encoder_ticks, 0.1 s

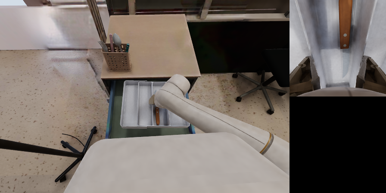R joints 39 -19 5 116 -11 68 -126, 467 -71 790, 26 7 -96, 8 99 10, 90. Camera 171 29 1454, 46 -3 -89, -6 -100 0
2494,1829,2105,3364,1926,2818,618,90

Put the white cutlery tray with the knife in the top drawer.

2487,1842,2112,3402,1932,2758,603,49
